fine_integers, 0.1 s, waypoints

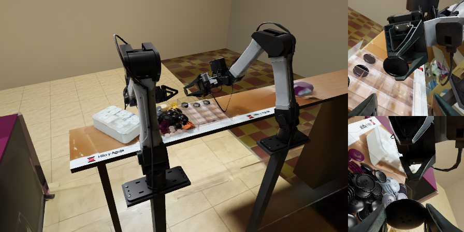R 345 -4 132, 2 99 -15, 69 10 72, 35. L 334 77 144, 7 -99 -8, -84 -10 53, 49. Camera -449 403 578, 77 -33 -55, -39 -92 0
34467,-435,13226,-7892,-19288,-16692,3518,33429,7652,14441,15339,-7766,8075,4892

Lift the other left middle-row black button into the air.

35584,-1869,14149,-8928,-20299,-16848,2840,33411,8574,13736,15502,-9588,9749,4978
